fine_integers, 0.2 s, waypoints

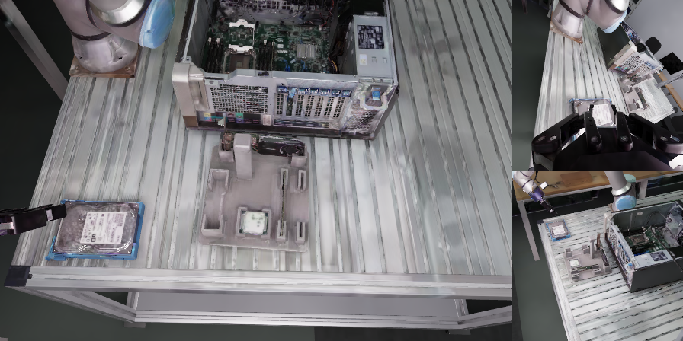R 465 34 106, -50 55 -67, 19 82 54, 39. Camera 682 388 700, -46 -1 -89, -3 100 0
46521,3450,10560,-299,-24511,-7985,3937

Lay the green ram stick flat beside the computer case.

47131,5519,10476,-296,-24408,-7573,3975
